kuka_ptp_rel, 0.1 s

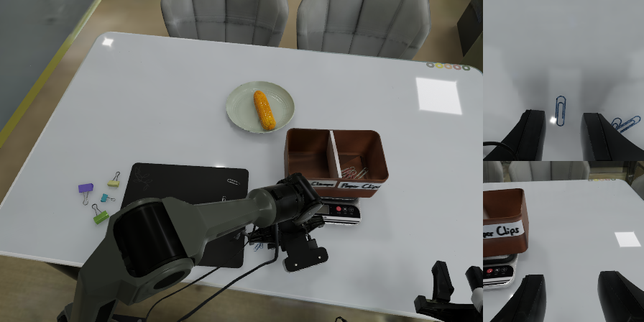R joints -1 14 -8 -9 17 10, 191 -289 177, 95 0 -32, 1 -100 3, 36. L joints -54 118 -84 -1 60 106, 249 -12 24, 0 2 -100, -39 92 2, 23. Camera 4 35 733, 52 9 -85, 18 -98 0

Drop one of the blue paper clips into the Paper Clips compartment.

R: GRIP(35.9)
L: PTP_REL {A1 -0.26, A2 0.32, A3 -0.12, A4 0.03, A5 -0.17, A6 -0.81}
L: GRIP(16.0)
